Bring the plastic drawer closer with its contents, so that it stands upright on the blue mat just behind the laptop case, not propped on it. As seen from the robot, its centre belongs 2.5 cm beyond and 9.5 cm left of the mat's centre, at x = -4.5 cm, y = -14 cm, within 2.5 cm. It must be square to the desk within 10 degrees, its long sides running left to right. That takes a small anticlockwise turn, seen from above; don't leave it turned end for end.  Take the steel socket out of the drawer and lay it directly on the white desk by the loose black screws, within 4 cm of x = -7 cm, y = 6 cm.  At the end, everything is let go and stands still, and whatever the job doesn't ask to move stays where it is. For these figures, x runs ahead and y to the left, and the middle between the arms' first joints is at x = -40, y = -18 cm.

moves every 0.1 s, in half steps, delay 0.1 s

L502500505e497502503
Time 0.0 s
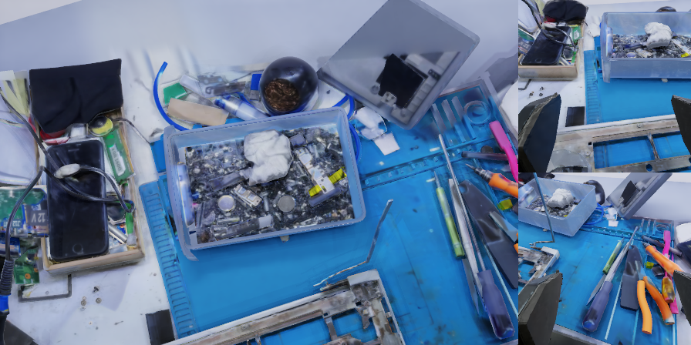C571 R577666277443532576580501559080e596639197 L489671267483532593598498518080e511653180

L507504517502502494500e485508512
L513508534504504489500e470518524
L520516552502508482500e454524539
L524522564499510478500e443526552
L526528571493510478500e434522566
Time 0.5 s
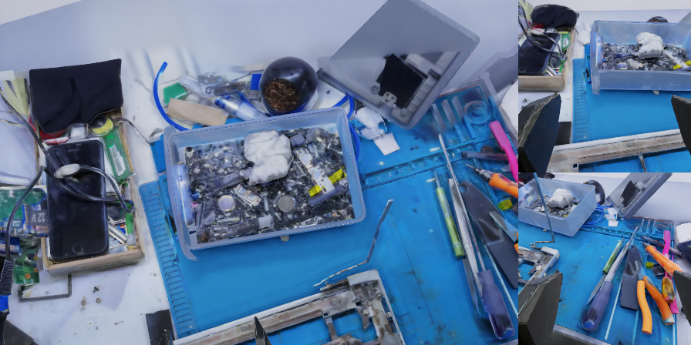C571 R577666277443532576580501559080e596639197 L491671276490529595599491513080e504656186

L524534570486510480500e429516575
L518536570479508486500e426506582
L505536565475506493500e427494587
L488532559472502501500e430482585
L469528551471496505500e435472581
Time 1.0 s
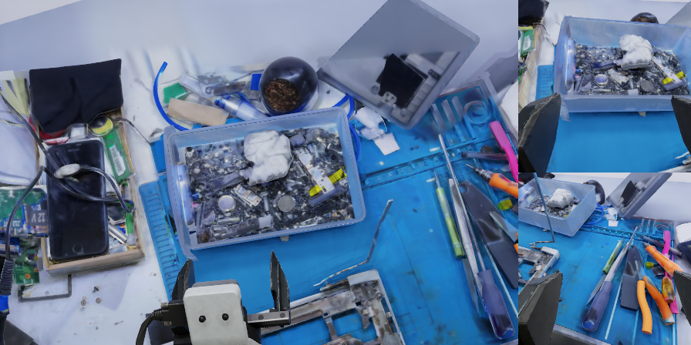C571 R577666277443532576580501559080e596639197 L495675291498538592599486508080e490658202

L455518543471490509500e444464576
L448508534474488512500e452462564
L444500527478486514500e462462552
L447494519483486511500e471468539
L459492513491488507500e482478526
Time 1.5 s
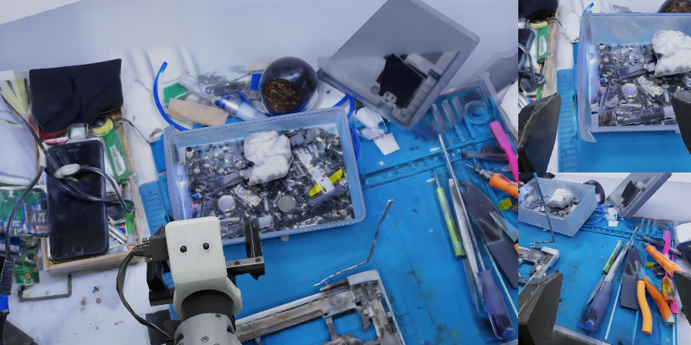C571 R577666277443532576580501559080e596639197 L486677300488555583599498516080e478651217

L474492508497492503500e492488512
L483488507
L484484509
L484482509
L483482511
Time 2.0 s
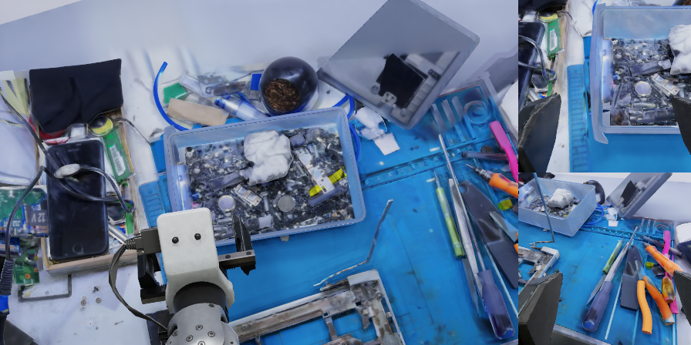C571 R577666277443532576580501559080e596639197 L484678300487558581598499517080e477649219

L484482509
L485486507
L490492505
L494494504
L497498501
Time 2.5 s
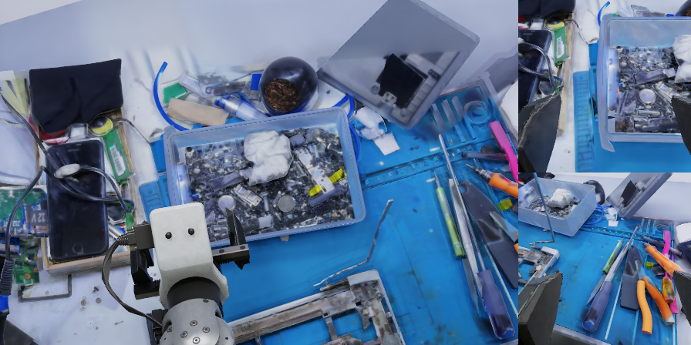C571 R577666277443532576580501559080e596639197 L482677301485556581598499519080e477649219

hold
hold
hold
L496508511492500499460
L492518523486500497460
L493536527482498496470
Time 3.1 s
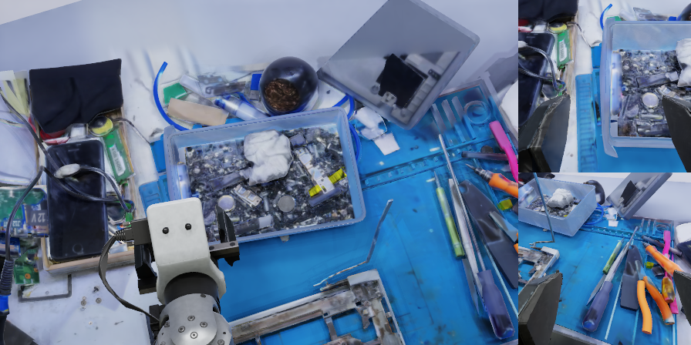C571 R577666277443532576580501559080e596639197 L481676303484557581598500520057e477648221

L496548522482500496490
L496546518484500497500
L493536513489500500500
L497530509493500502500
L499524508
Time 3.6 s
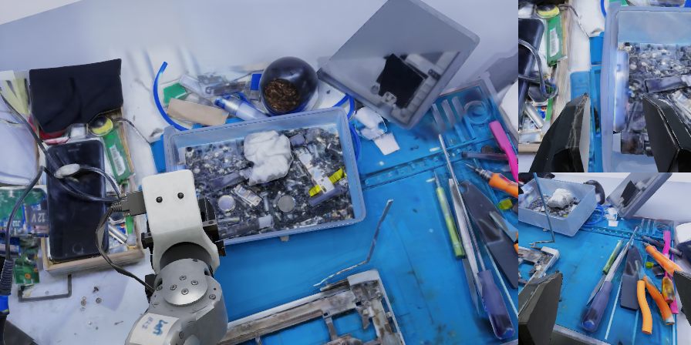C571 R577666277443532576580501559080e596639197 L480684307486566574598498521037e479647228

L499518508
L499516508
L501514509
L503514510
L504512508
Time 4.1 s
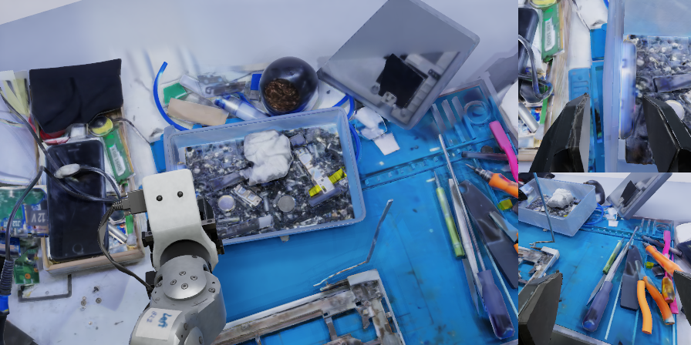C571 R577666277443532576580501559080e596639197 L479688308485566573598498521037e480647230

L502506505501502503463
L502502505501502503463
L501498503501502503478
L501500503501502503478
L503498503501500503478
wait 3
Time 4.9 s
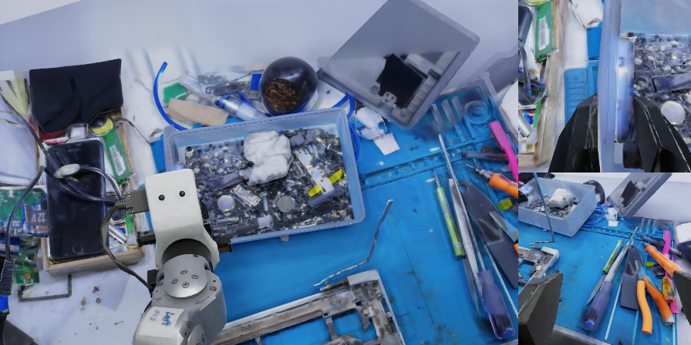C571 R577666277443532576580501559080e596639197 L480689309486566574598498520023e481648230

hold
hold
L505496479499494502490
L511492457499488502490
L511494464498490499490
L510496465497492497490
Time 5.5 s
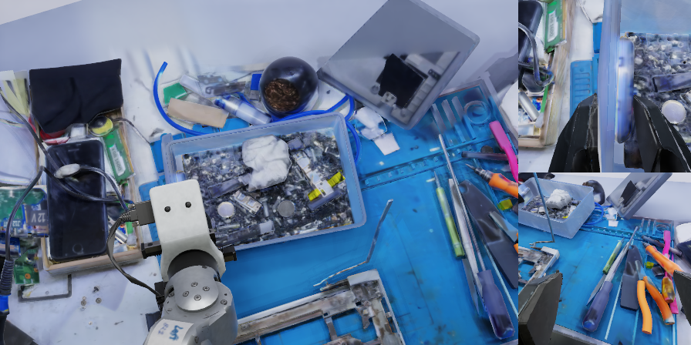C571 R577666277443532576580501559080e596639197 L480688304479566572597502526023e481650227

L510496465499490497490
L513496462501490496490
L509494474501494496490
L509496480501496496490
L508498484501496498490
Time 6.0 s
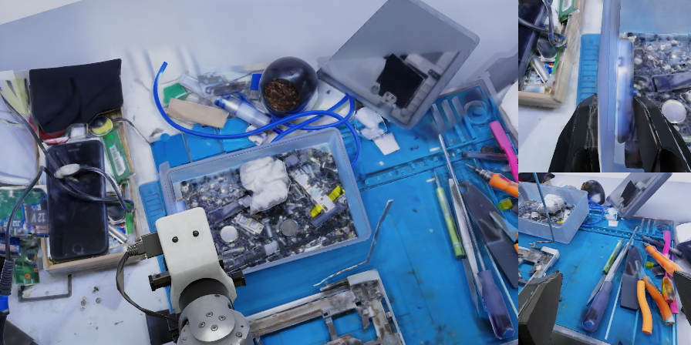C571 R577666277443532576580501559080e596639197 L481689298474566570595503532023e481652222

L508500484501494498490
L510502484
L512504483499496496490
L513504481
L512504485
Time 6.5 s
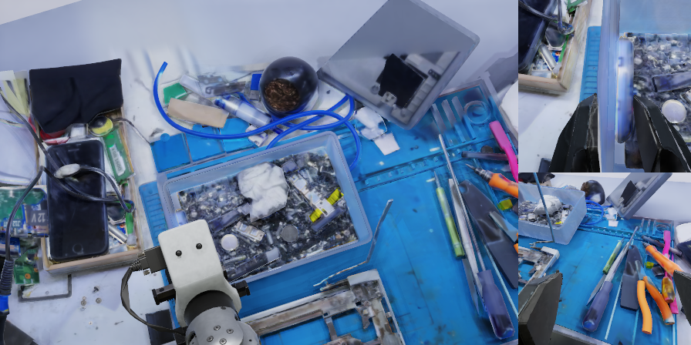C571 R577666277443532576580501559080e596639197 L481688295471566569593503536023e482653219

L510504491
L508504496
L508504496499500496519
L508504496499500496519
L506504496499502497515
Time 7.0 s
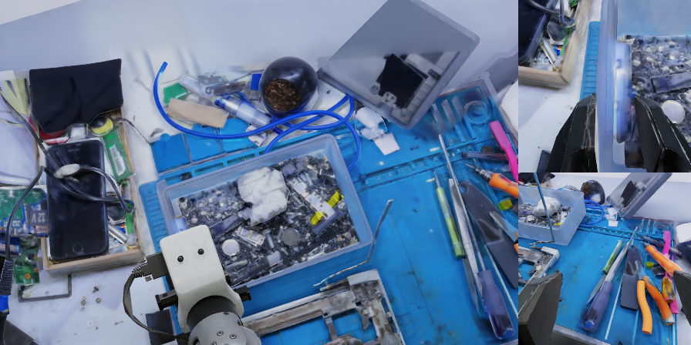C571 R577666277443532576580501559080e596639197 L482689294470566569593503537032e482654218

L504504495
L501504496
L501504496
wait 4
L502482494496496492500
L503464491492492487500
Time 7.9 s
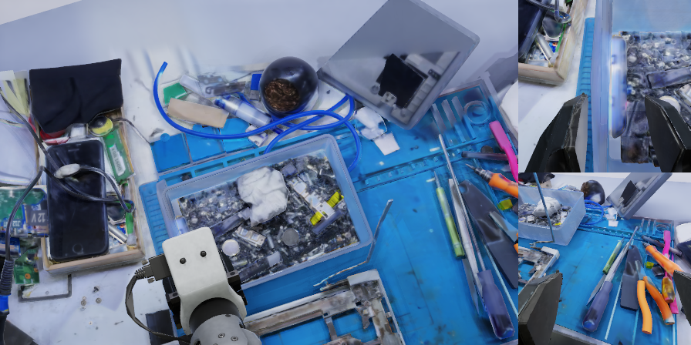C571 R577666277443532576580501559080e596639197 L483689293472567569593502536040e482654218

L510444489489486477500
L518434491488484473500
L541456504489478471480
L558482516492472474480
L564502523493466476489
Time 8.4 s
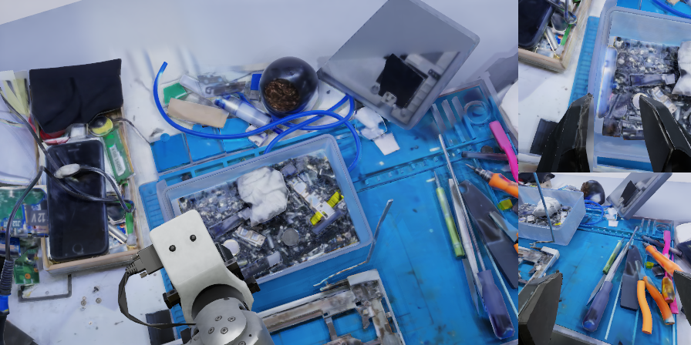C571 R577666277443532576580501559080e596639197 L488679292476576560587490548027e484653223

L556506522491464482500
L534504516493476489500
L523514512489476494500
L521522512486474497500
L521518512490480499500
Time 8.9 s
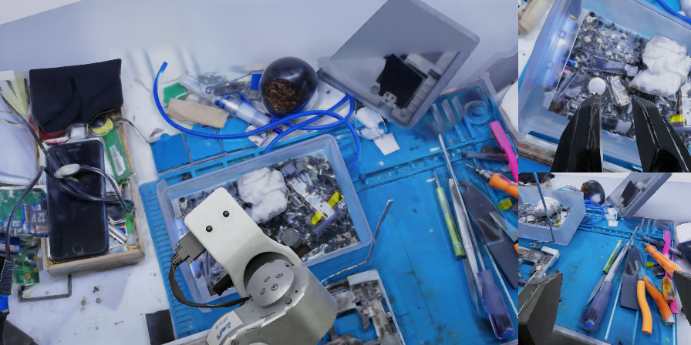C571 R577666277443532576580501559080e596639197 L498681296474583549572482567021e495656231

L510520508489484502500
L508522507489486502500
L508522507489486502500
L509518505490488503500
L507510505494494504500
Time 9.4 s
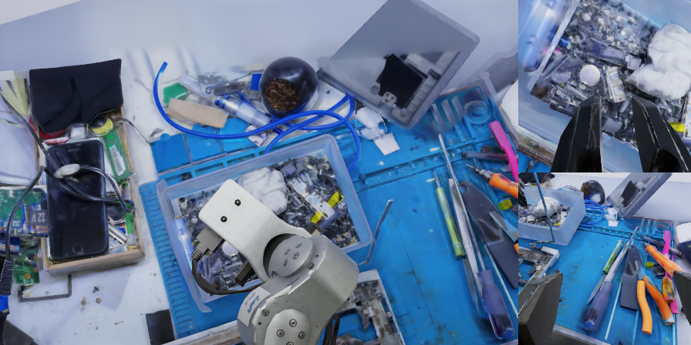C571 R577666277443532576580501559080e596639197 L500686297470588538562488578021e501655236

L506508506495494502500
L508508507495494502500
L510510508493492502500
L506508506495492502500
L504502506e520496509
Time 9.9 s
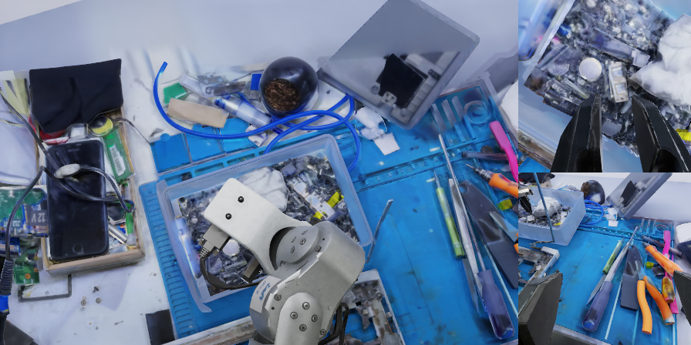C571 R577666277443532576580501559080e596639197 L501690297468590529556493583021e504653238

L504498506e518498504
L504496508
L501498504501504504500
L505498504
L505496504
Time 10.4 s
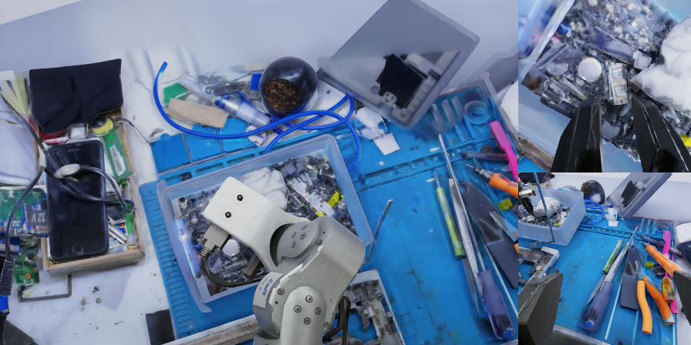C571 R577666277443532576580501559080e596639197 L501690297467590529555493584021e506653239

L505496504
L505496504
L503496503
L502496501
L502498501
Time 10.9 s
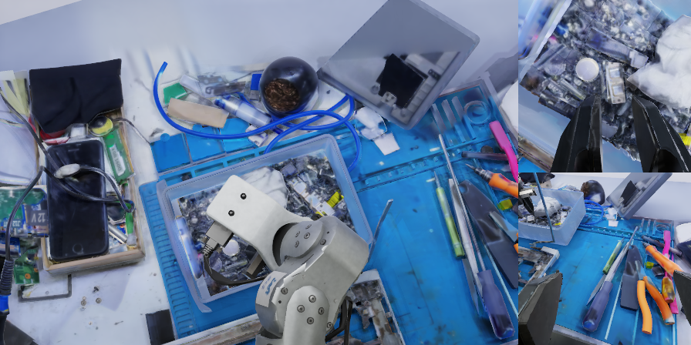C571 R577666277443532576580501559080e596639197 L501689297467590530556494583021e506652240

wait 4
L497504501494500500500
L496508501487500500500
L494516500484498498500
L492520497484494497500
L495518496489496496500
L497516497495496496500
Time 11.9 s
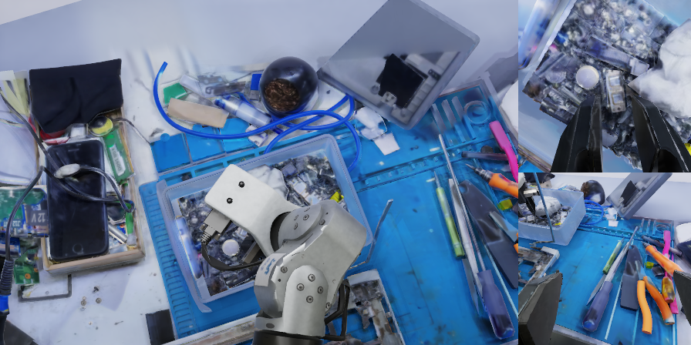C571 R577666277443532576580501559080e596639197 L499691298464591522555501584021e506650243

L496514499
L496512501
L496512499
L496510499
L496508499
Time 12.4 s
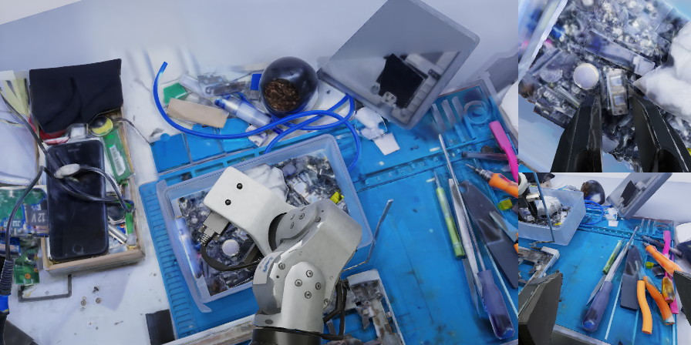C571 R577666277443532576580501559080e596639197 L500693298466592521555501584021e506650243

L496508499
L496508499
L496510499e511502500
L496510499e511502500
L498510499
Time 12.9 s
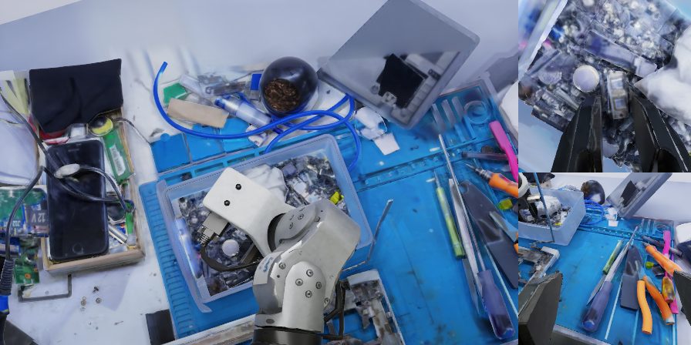C571 R577666277443532576580501559080e596639197 L499694298466591521554501584021e506650243

L499512497
L500500500500500500500
hold
hold
hold
L500502500500500500480
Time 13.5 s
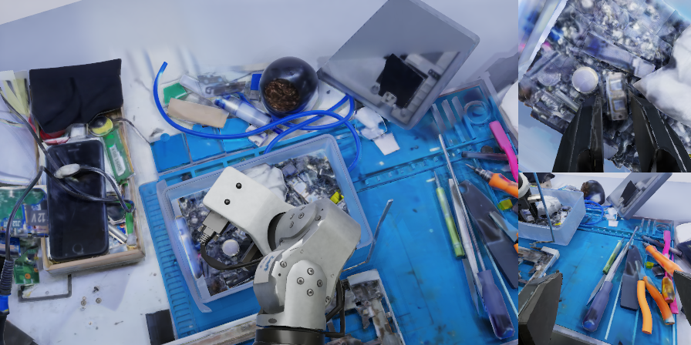C571 R577666277443532576580501559080e596639197 L499694299465591521554501584020e507650243

L500504500500500500480
L501504498500500500488
L499504497498500499488
L499504497498500499488
L501504498
hold
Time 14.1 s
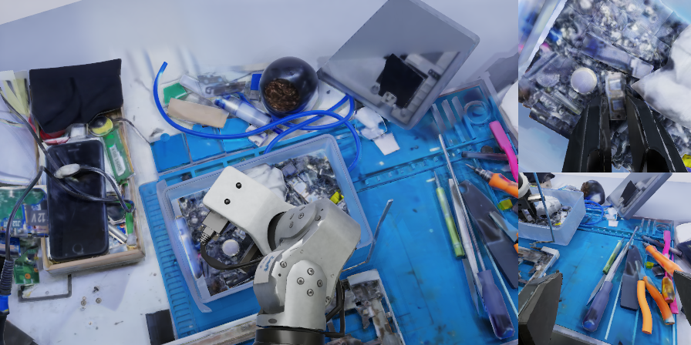C571 R577666277443532576580501559080e596639197 L499694299465591522554501584013e507650243

hold
hold
hold
L498490495504508499490
L494476494511514498490
L494456494520526497490
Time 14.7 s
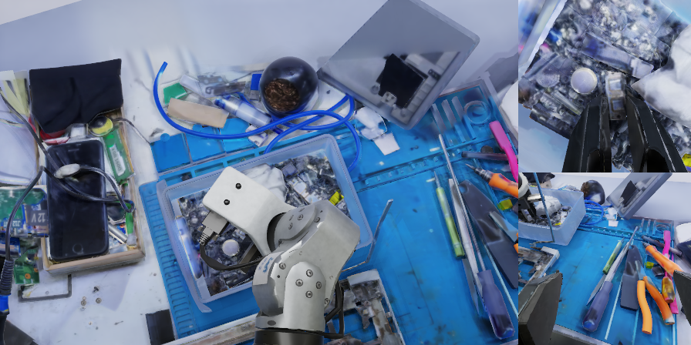C571 R577666277443532576580501559080e596639197 L499693298467591525557499582013e506651241

L492440499527532497490
L496432501529536497490
L498432499527536497490
L481438487524534498490
L464444475522532499490
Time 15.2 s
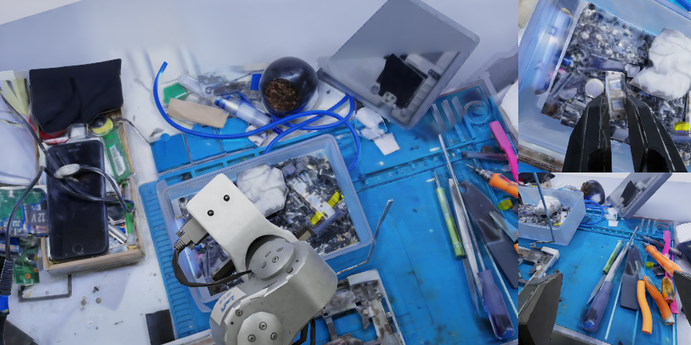C571 R577666277443532576580501559080e596639197 L496681297476585547575485565013e499655234

L449464465513520500490e460506464
L446478462506510502490e467504467
L436490458501502504490
L451492470
L453494471501500504490
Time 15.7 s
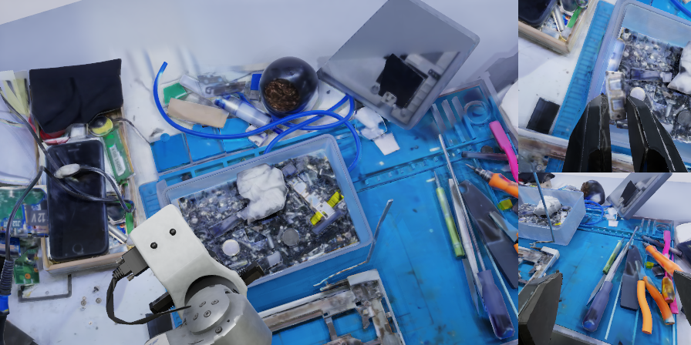C571 R577666277443532576580501559080e596639197 L484677289478583552580485558013e491656227

L444496465501500504490
L429496456500500506490
L453494471
L455506471499500504490
L447518469496500505490
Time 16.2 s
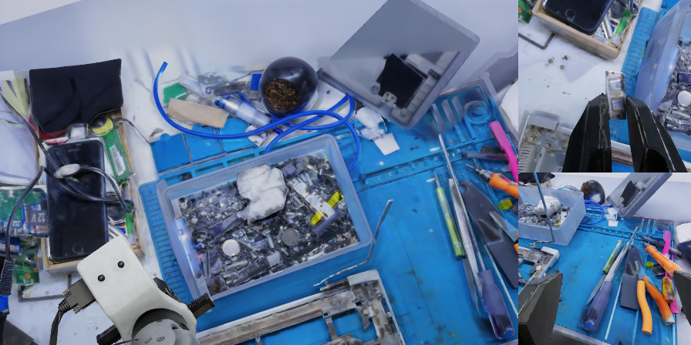C571 R577666277443532576580501559080e596639197 L473678282475582551581489558013e484655220

L433526461493498508490e466484458
L449544471490498503490e477488469
L468554482491498501490
L481556489492498499490
L481546489491496501490
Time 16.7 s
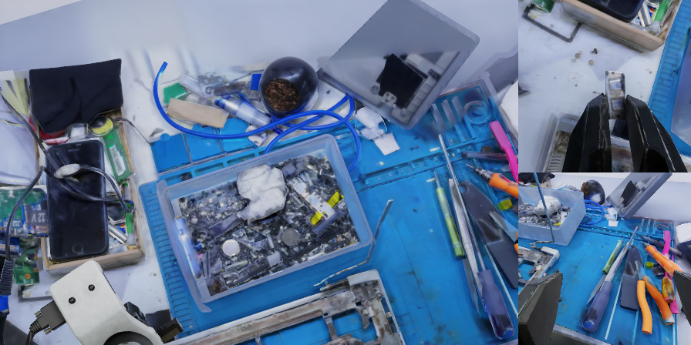C571 R577666277443532576580501559080e596639197 L465686277475585547582493557013e481653215

L484536492493496502490
L484530492493496502490
L487524495
L487518495
L486514497499498504490
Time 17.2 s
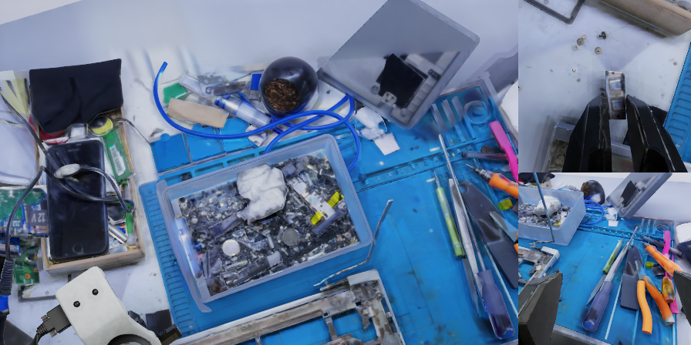C571 R577666277443532576580501559080e596639197 L464694275475587542582495557013e481653214

L489514496
L487516495497496503490
L487512495
L489508496
L490500499
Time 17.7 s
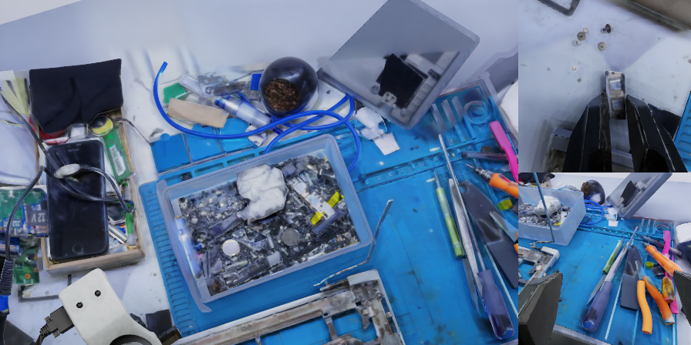C571 R577666277443532576580501559080e596639197 L464698275475588541582497557013e481653215

L490498499500498500520
L490496499500498500520
L490496499499498502515
L488496498
L490496499
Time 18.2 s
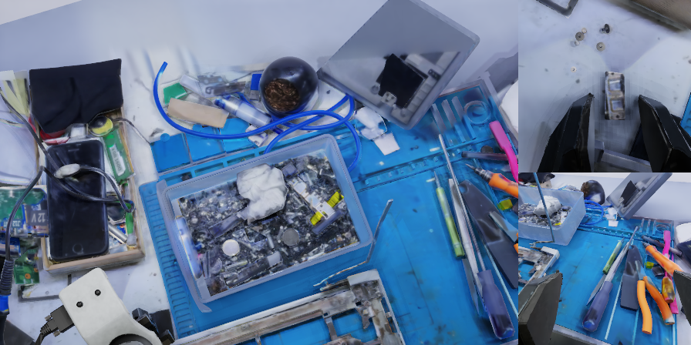C571 R577666277443532576580501559080e596639197 L464698275475588541582497557031e481653215

L494498500
L496498501
hold
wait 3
L501482496506500502500
L504464495509500505500
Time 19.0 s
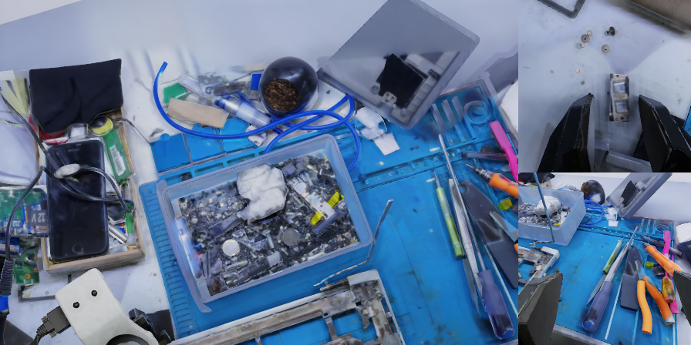C571 R577666277443532576580501559080e596639197 L463697275474587541581498558031e481653214

L510442491514500509500
L517432489516502508500
L516440491514502507500
L515454495511502504500
L512478496506502500500
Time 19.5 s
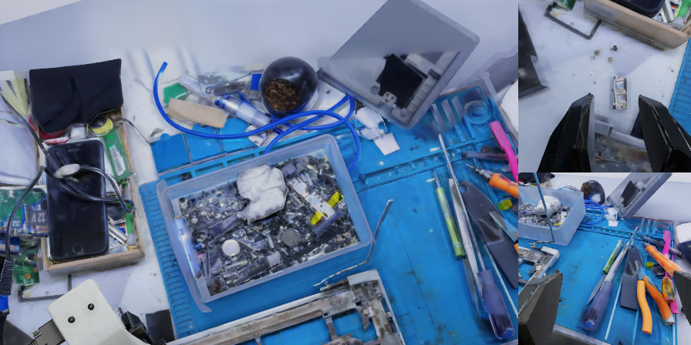C571 R577666277443532576580501559080e596639197 L463686273466581548581499559031e481654210

L510494495
L510502497
L510504497
L508504496
L508504496
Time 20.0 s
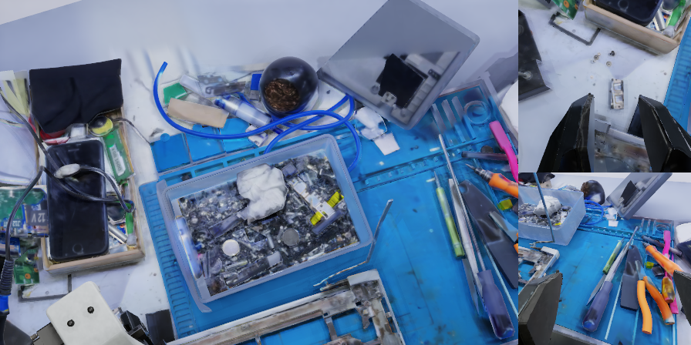C571 R577666277443532576580501559080e596639197 L463683273466580550581498558031e482654209

L507504498
L504502499
hold
hold
hold
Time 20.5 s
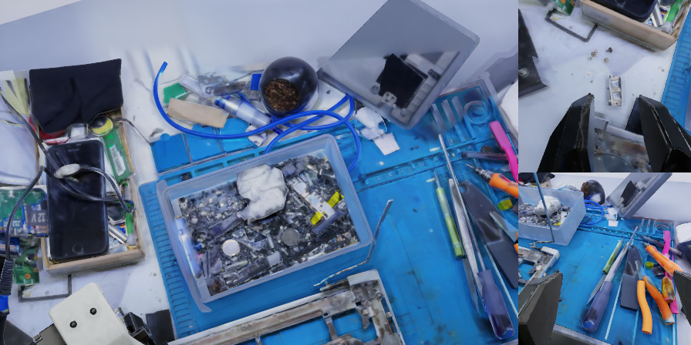C571 R577666277443532576580501559080e596639197 L464684273467580550581497558031e482654209

hold
hold
hold
hold
hold
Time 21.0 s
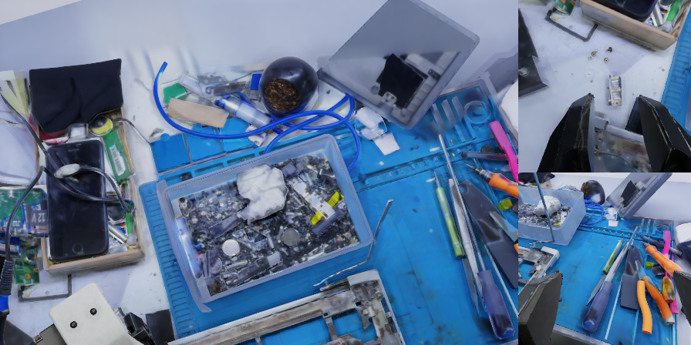C571 R577666277443532576580501559080e596639197 L464684273467580550581497558031e482654209

hold
hold
hold
hold
hold
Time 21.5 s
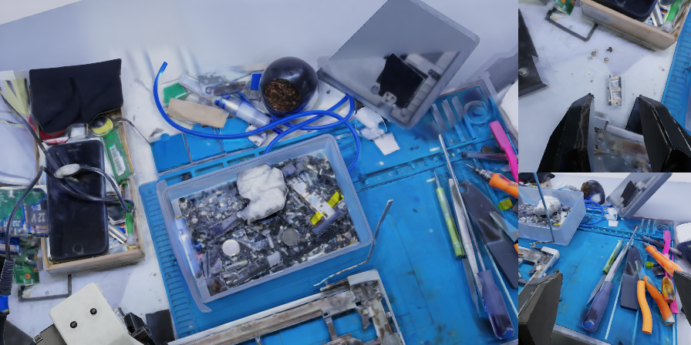C571 R577666277443532576580501559080e596639197 L464684273467580550581497558031e482654209

done
